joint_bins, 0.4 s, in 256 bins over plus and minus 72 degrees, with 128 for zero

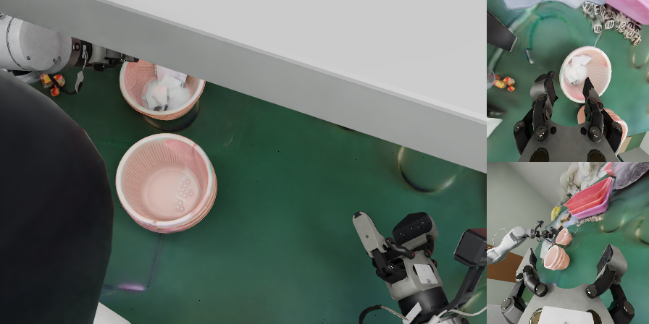R joints -108 -53 100 -115 -6 -23 29, 397 -211 256, 72 69 -7, 46 -56 -69, 121. L joints 49 -34 -39 -100 -4 41 -31, 492 282 134, 53 -13 -83, 24 -92 30, 49. Camera 155 -126 949, 30 15 -94, 45 -89 0

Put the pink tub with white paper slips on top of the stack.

128 128 128 128 128 128 128 255 132 122 130 138 130 121 134 76
